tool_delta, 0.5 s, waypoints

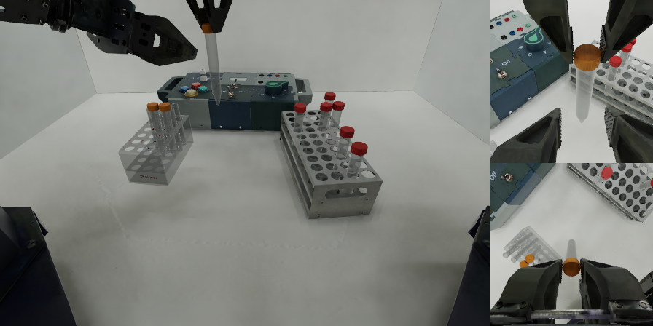R -50 50 399, 1 100 -1, 64 -1 -77, 20. L -90 79 370, 70 43 58, 64 0 -77, 32. Camera 313, -1 60 80, 100 2 0

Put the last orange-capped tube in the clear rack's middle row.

R500500500500500500487 L517502538499501498475
